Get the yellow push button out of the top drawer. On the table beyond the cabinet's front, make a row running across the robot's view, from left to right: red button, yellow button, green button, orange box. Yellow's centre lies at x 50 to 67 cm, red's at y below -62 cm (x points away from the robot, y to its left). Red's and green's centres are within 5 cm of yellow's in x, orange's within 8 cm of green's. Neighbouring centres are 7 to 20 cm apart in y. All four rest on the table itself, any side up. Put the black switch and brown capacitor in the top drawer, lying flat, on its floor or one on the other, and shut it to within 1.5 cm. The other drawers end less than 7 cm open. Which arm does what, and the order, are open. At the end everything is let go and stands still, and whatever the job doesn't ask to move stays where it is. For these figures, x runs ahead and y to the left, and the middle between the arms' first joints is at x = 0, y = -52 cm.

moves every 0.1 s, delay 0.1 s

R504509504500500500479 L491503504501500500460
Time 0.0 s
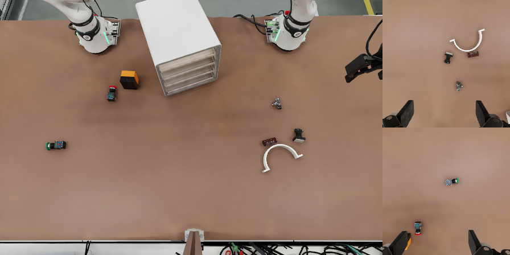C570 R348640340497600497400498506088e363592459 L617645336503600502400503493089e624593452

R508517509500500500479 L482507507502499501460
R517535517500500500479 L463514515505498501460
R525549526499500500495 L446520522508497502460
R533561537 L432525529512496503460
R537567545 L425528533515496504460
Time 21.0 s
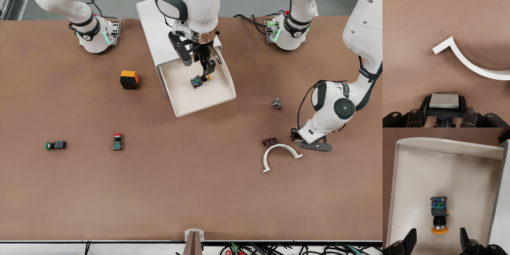C570 R506687376500600501452499588067e401608435 L621764328500600500401500517048e629615410

R502498498 L500498501
R500497499 L500498501
R498497501 L500498501
R498499501 L500498501
R498500501
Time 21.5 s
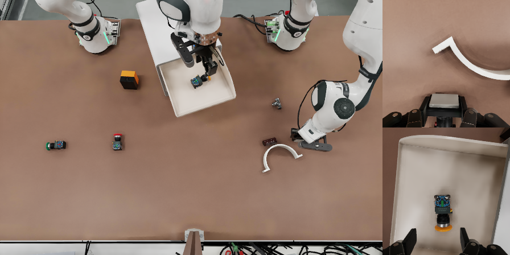C570 R507687375500600501453499588067e402610434 L621764328500600500401500517048e629615410

R498500501
R497500501
R497500501
R497500501
R497500501
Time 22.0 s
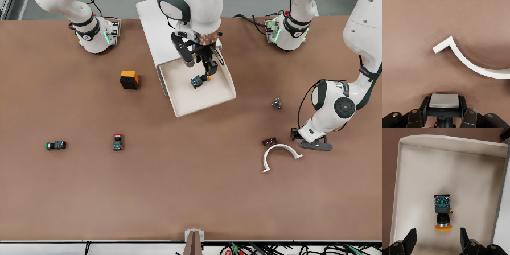C570 R508687375500600501453499588067e402610434 L621764328500600500401500517048e629615411

R497500501
R491506499
R485512497
R481515495
R481515493499501499500
R484511494
R487508495
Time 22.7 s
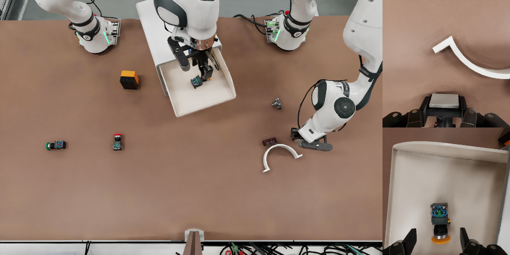C570 R503692374498600501454498589067e401609434 L621764328500600500401500517048e629615411

R492512497
R495517499
R498524499500498498500
R499528499500498498500
R500527498500498497500
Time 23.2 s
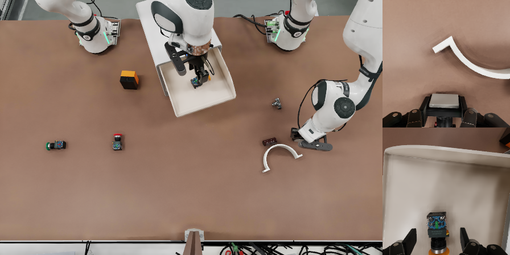C570 R500698374497600501455498589067e400608434 L621764328500600500401500517048e629615411

R502525497499498497500
R502521496499498497500
R503518495
R504515495
R504513494
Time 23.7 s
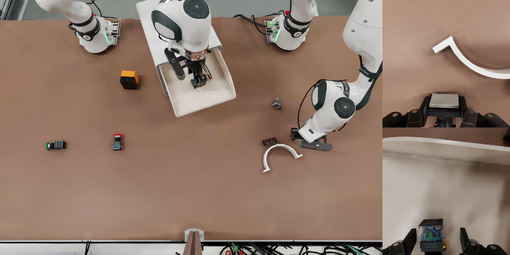C570 R499706375498600500454499589067e400608434 L621764328500600500401500517048e629615411

R505510494
R506507494
R506505494
R506505494
R506505494
R506505494
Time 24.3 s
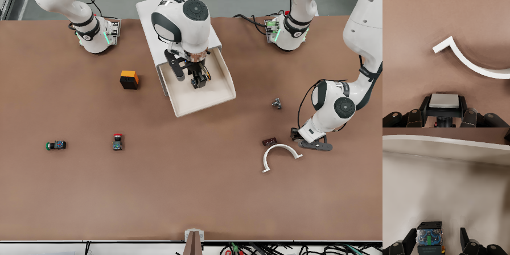C570 R499707375498600500454499589067e400608434 L621764328500600500401500517048e629615411

R505504494500499498460
R503503496501499499460
R502501497501500500460
R502498499501500500460
R503497500500500500470
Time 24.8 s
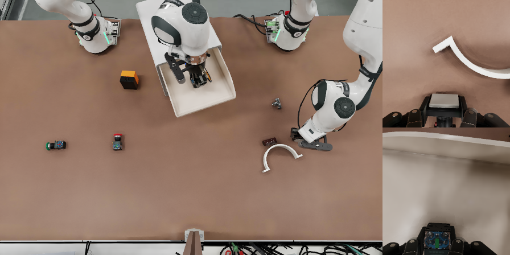C570 R500709373499600500454500589037e400609433 L621764328500600500401500517048e629615411

R503497500500500500470
R503497501501500500470
R502498501
R501499502
R499499502
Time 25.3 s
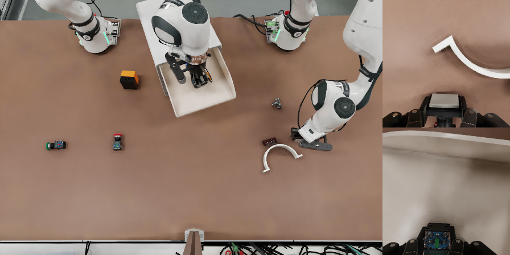C570 R501708373500600500454500589037e400609433 L621764328500600500401500517048e629615411

R498499503
R498499502
R499499502
hold
hold
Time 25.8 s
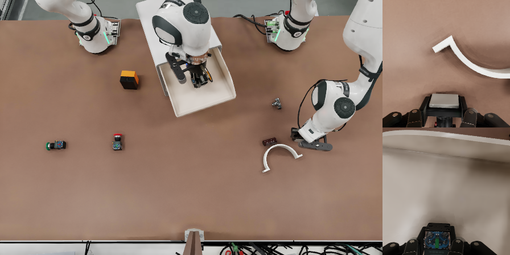C570 R500708373499600500453499589037e400609433 L621764328500600500401500517048e629615411

hold
R500489500500499500490 L499490500
R500479500 L498479500
R496458499500496499490 L486458501
R492441498500493499490 L474439502500498500490
R476436493500490499490 L454430505500497500490
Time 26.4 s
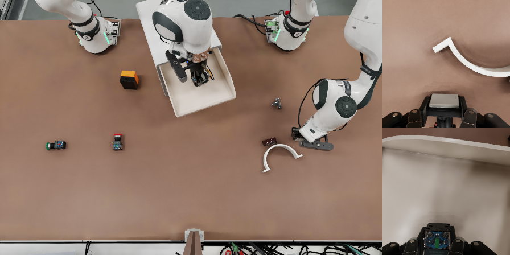C570 R501703372499600500451499587037e400609433 L620759328499600500401499516048e628612414

R461438489500488499490 L440428508499494499490
R442457482501486499490 L431433511499493499490
R427475478501485499490 L427438512499492499490
R418495476501484499490 L429442512500490499490
R412508476501484499490 L432443509500489499490
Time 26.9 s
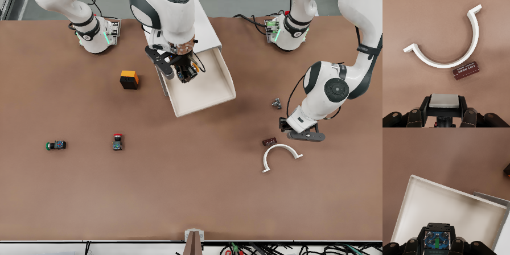C570 R485684363498600500436499576037e392603436 L596734331499600500401499511048e622603427

R413518478500483498490 L433443506500489499490
R416523478499483497490 L433443504499489500490
R420529480499483497490 L431443504499488500490
R422532481499483497490 L430444504499487500490
R426537482499483497490 L428448507499487499490
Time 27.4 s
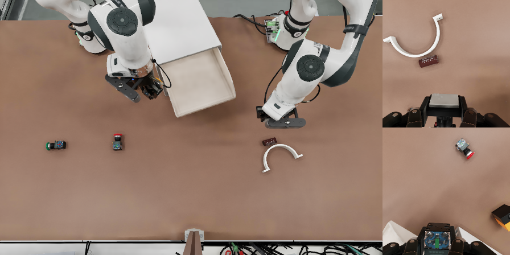C570 R454692350497600502419496558037e382599440 L569713335500600500400500499048e616599435

R428541482499483497490 L426451509500487499490
R431543482498484496490 L424458514500487499490
R432545482498484496490 L423464516499487499490
R433545481498484496490 L421475519499487499490
R435547479499484497490 L420484521499488499490
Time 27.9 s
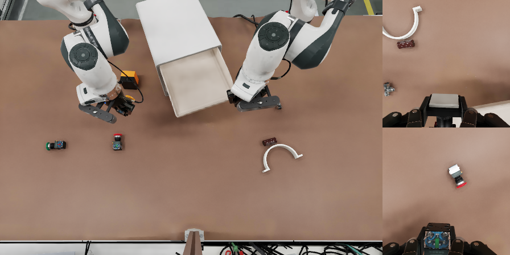C570 R426709339497600502407496536037e376598438 L540694344499600501401499484048e610599437

R436549477499484497490 L420493524499489498490
R437551474499485497490 L421500525499490498490
R437552472499486497490 L425505525499491498490
R437552472498487497490 L430509524499492498490
R437552471498488498490 L445517516498493498490
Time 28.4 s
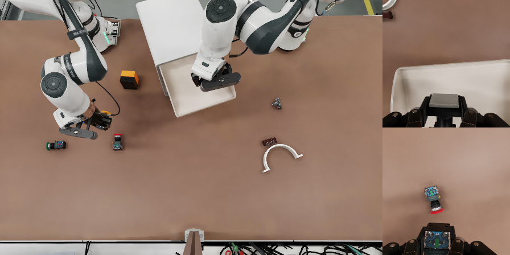C570 R400727330498600502401497515037e372602429 L510691360498600502404499474048e602602435

R437551471498489498490 L458524508498494498490
R443548472498490498490 L474528498498495498490
R449545472498492498490 L483530491497496499490
R463542477498495499490 L489526486496497500490
R475539482498497499490 L491522485496498500490
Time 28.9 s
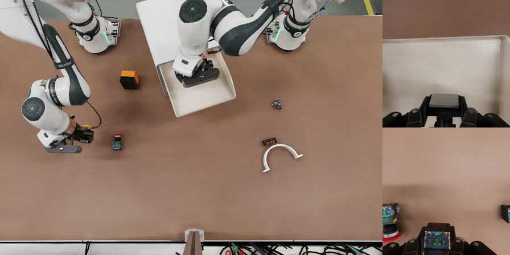C570 R377745321499600502400499500037e367609416 L498699368500600504405501470048e595607432

R488534487 L494518487496498500490
R495529491 L495515488496498500490
R497522493 L495512488496498500490
R497517495 L496511489495498500490
R496512495497501500490 L497510489495498500490
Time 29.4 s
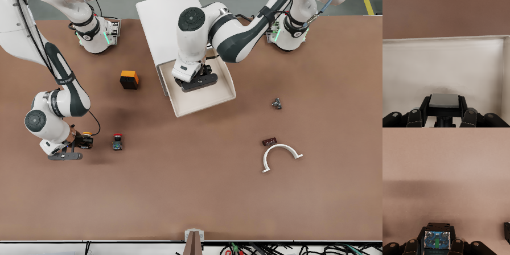C570 R373758318500600503400500497037e365617408 L497703367500600504405501470048e594609430

R496509496497501500490 L497509489495498500490
R496507496497501500490 L497509489496498500490
R496505496 L497509489496497500490
R496504496 L497509489496497500490
R496504496 L497509489496498500490
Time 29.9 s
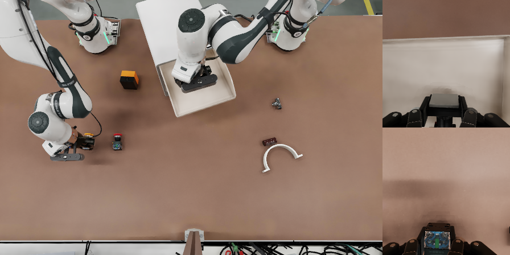C570 R373761318500600502400500497037e365618407 L497704367500600504405501470048e594609430

R496504496 L497509489495498500517
R496504496 L498509489495498500517
R496503496 L498508489495498500517
R496503496 L498507490496498500513
R496503497497501500520 L498506490496498499500
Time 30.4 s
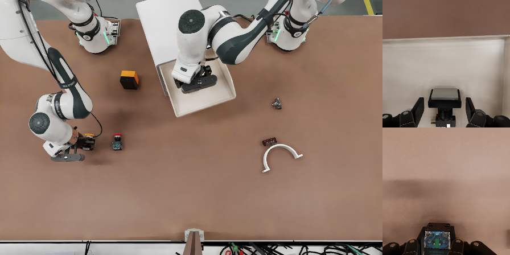C570 R373762318500600502400500497037e365619406 L497705367500600504405501470064e593609430

R495503497497501500520 L498506490496498499500
R495502497497501500520 L498506492497498500500
R495502497498501500515 L497505495
R495501497 L498503497
R495501498
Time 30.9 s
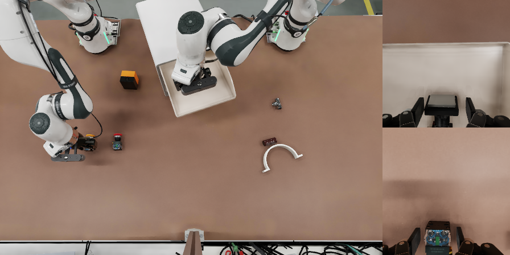C570 R373763318500600502400500497057e365619406 L496707364500600501405500468064e593610429

R496501498
R498502500
hold
R502501502
R503500502
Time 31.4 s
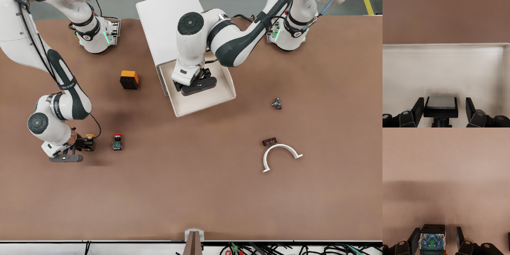C570 R371763317500600501400500498057e365620406 L496707364500600501405500468064e593610429

R502499502
R501499502
R499499502
R499499502
R499498502
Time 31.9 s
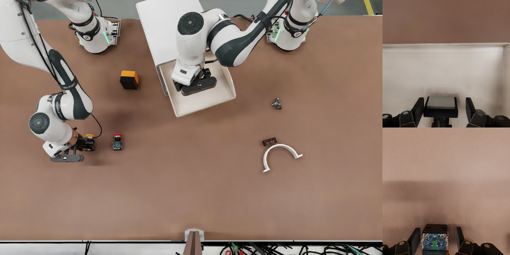C570 R372764317500600501400500498057e366620406 L496707364500600500405500468064e593610429

R500498501
R500498501
R500498501
R500498501
R501487502 L502489500
R502476504 L503479500
R509461518 L513466497
R516451534 L523456495
R528453559501501500500 L543462487
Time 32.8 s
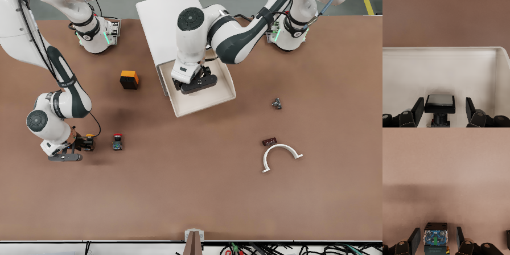C570 R373759317500600499400500498057e366617409 L496702362500600499405499467064e594609430

R537459577 L559471482502502500500
R542466590502503501532 L574489477503503500522
R543471593501504501532 L584505477504503500522
R541473591500504501531 L586519480504504501522
R539474588499505500518 L583527482503504502509
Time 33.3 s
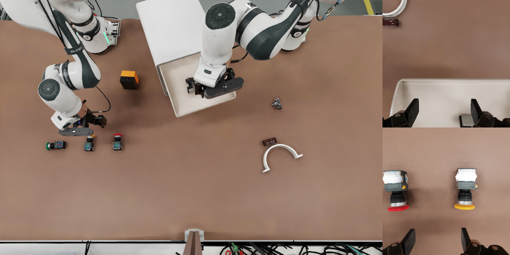C570 R387747343500600501400500498076e370602428 L518693351502600498405501468082e602603433

R538473586499505500506 L578535483502504502500
R538473585498505500500 L575539485502503502500
R538472583498504501500 L571543486502503503500
R538471582498504501500 L569545485502503503500
R536471580498504501500 L568547485501503503500
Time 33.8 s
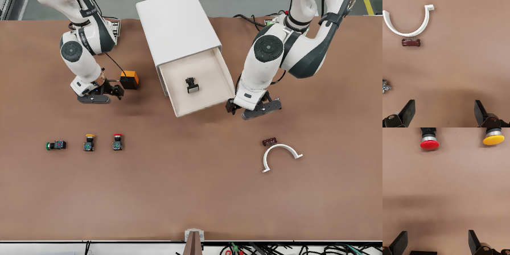C570 R403740374501600502400501502088e371594453 L548706339503600499404502471086e610601434

R534472578498504501500 L566548484501503503500
R527474566498503502500 L564549483501503503500
R521477554498503502500 L563551481502503503500
R513481539498502502500 L558553481502503503500
R509484528 L553554481502503503500
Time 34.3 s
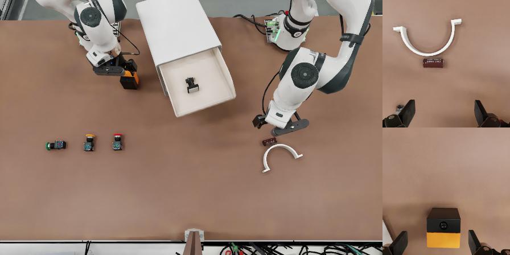C570 R416733400501600501400501504088e367592477 L575722330503600499404502472086e616602429

R506488519 L536552486501502503500
R506489514 L523548492501502503500
R504491509 L509540498501502502500
R503492506 L502532501501502502500
R502492505 L500523502
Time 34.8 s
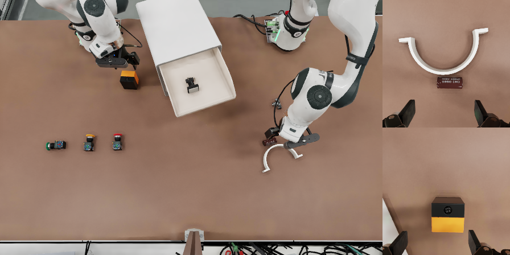C570 R418732406501600500400501504088e364593484 L588739325501600500404501472086e618607420

R501492504 L501518501
R501492504 L501512501
R502492503 L502509501
R502494501 L502507501
R501496500 L502506501
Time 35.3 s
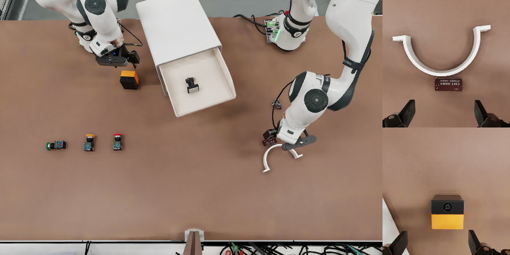C570 R418730407500600500400500506088e363594485 L588743325501600500404501473086e618609418

L502506502
L502505502
R500502499 L501503502
R500502499 L500501502
R500502499 L499499502
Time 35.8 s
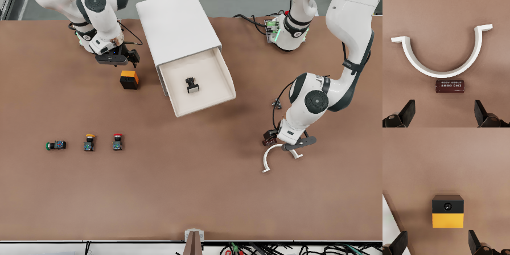C570 R419729407499600499400500506088e362594487 L589744325500600500403500474086e618610417

R500502499 L498498501
R500502499 L498498501
R500502499 L499498501
R500502499
R500502499
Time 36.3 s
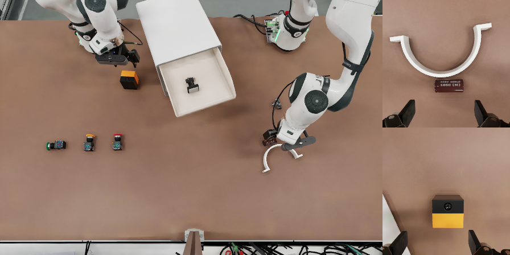C570 R419729407499600499400500506088e362594487 L588744325500600500403500474086e618610417

R500502499
R500502499
R500502499
R497508499501501500500 L499510500
R493514498 L497521500
R491518497 L496535499
R490520496500502499500 L495546498
R491518496 L496548497
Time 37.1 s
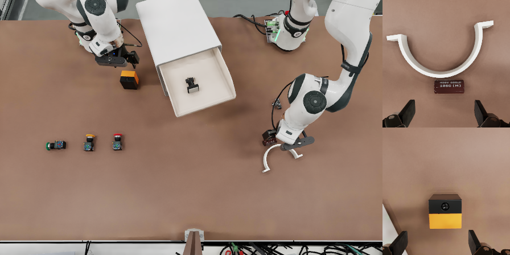C570 R417732408499600501400499507088e364594485 L588748326499600500403500475086e618611416

R492514496 L497544496
R495519496 L498535494
R497526496 L499527492
R498536497 L500519490499498498500
R499543498 L501516490499498498500
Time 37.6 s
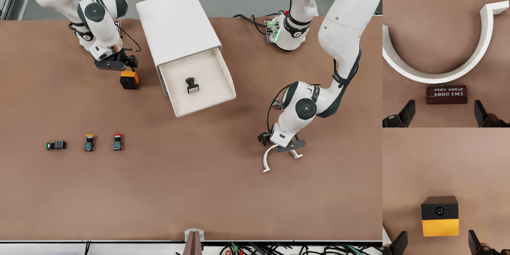C570 R415738407500600501400500510088e367593478 L587761327498600501403498476086e618617410

R500543499 L501512490499498498500
R500540499 L501510490499498498500
R501532498 L501508490499498498500
R501525497499497501500 L501507490499498498500
R503518496 L501507491499498498500
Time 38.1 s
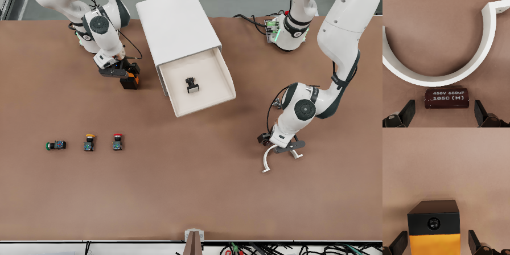C570 R414752408500600502400500510088e374593462 L587763327498600500403498476086e617618408

R504513496 L501507491500498498500
R505507496 L500506492500498498460
R505504497 L499505495500499498460
R505501497 L498502498500500499460
R504500497 L499499500500500499460
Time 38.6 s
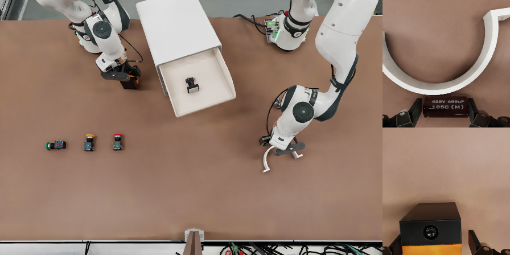C570 R414756408499600503400499509088e377594455 L587765325500600499403500474067e616620407

R504500497 L500498502501500500460
R503500497 L502498502501500500460
R502500498 L502498502501500500460
L502498502
R500501500500500500460 L502498503
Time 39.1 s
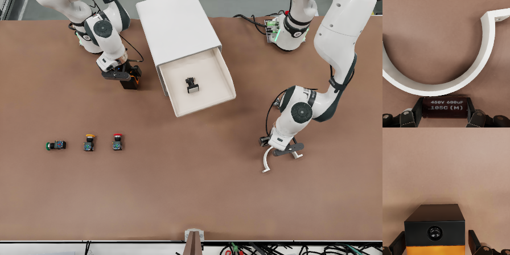C570 R415756407499600501400499508088e377594455 L587765324500600499403500475063e616620407

R500500500500500500460 L502498503
R499500500500500500460 L502498503
R500499500500500500460 L502498503
R500499500500500500460 L502498502
R500499500500500500460 L502498502
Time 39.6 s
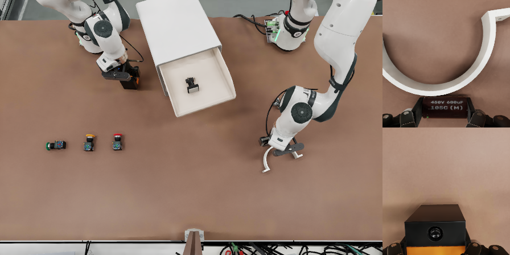C570 R415756407499600501400499508071e377594455 L587765324500600500403500474063e616620407

R500499500500500500460 L501499502
L501499502
L501499502
L501499502
L501499502
L500499502
L499499502
L499499502
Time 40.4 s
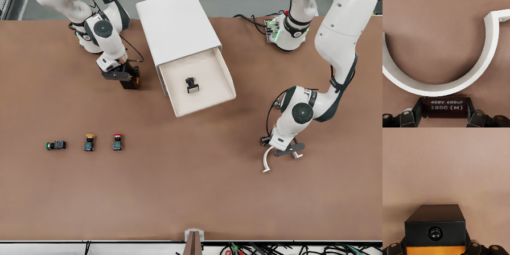C570 R415756407499600501400499508071e377594455 L587765324501600500403501474063e616620407

L499499502
L499499502
L498499502
R499489499 L498488502
R497479498 L499477502
R486464490 L495455503
R476451482 L491436504499501500490
R458451469 L477423510499508501490
R444457460498498499490 L465418516499515501490
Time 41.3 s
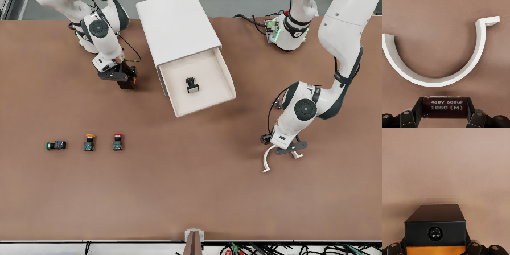C570 R411750403499600502400498508071e374593461 L586754324501600500403501476063e616615412

R433466454 L454420522500522501490
R427474452 L449425524500527501490
R426479450500497500490 L447430523500531501490
R428481449501497501490 L446433520500533501490
R429484448501496501490 L444435519500536501490
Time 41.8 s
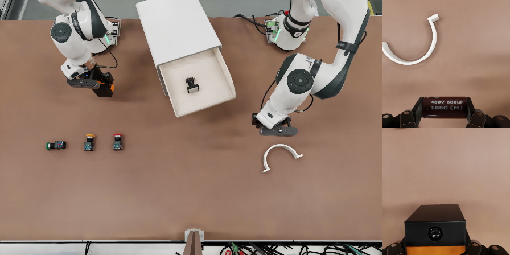C570 R387739385500600499400500507071e367592468 L569724333501600500400501509063e616603427

R430488448502496501490 L442436518500538501490
R430495447503496501490 L439441521500539502490
R429500445503496501490 L438447525500540502490
R428505444504496501490 L436456531500540502490
R427508443504496501490 L434463536500541502490
